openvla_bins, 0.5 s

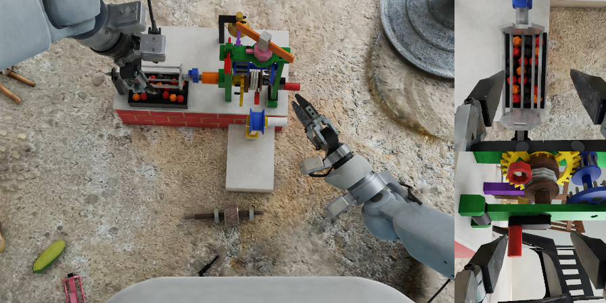R 144 -103 1064, -60 -80 11, -1 -13 -99, 63. L -145 -150 1021, 31 24 92, 0 97 -25, 65. Camera 1201, 0 -26 -97

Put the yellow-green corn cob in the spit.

128 128 128 128 128 128 161 105 172 126 126 121 109 165
